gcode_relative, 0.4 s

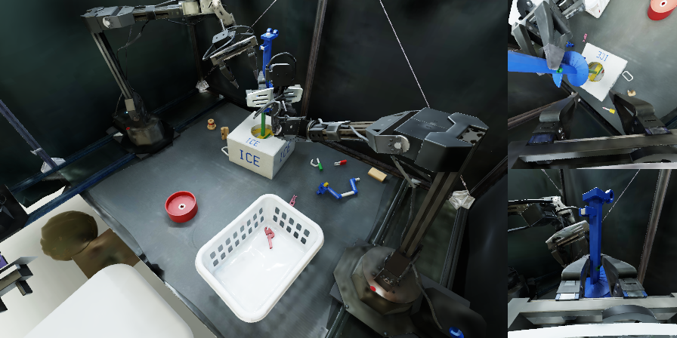R 221 45 323, 64 73 23, 75 -66 -1, 20. L 228 127 274, -11 -55 -83, -58 71 -39, 61. Camera -345 -354 654, 54 42 -73, 62 -79 0

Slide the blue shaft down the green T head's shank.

T1 G91 G1 X-0.5 Y-0.9 Z0.3 A0.0 B0.0 C0.0 S0.0
T2 G91 G1 X0.0 Y0.0 Z0.0 A0.0 B0.0 C0.0 S60.7
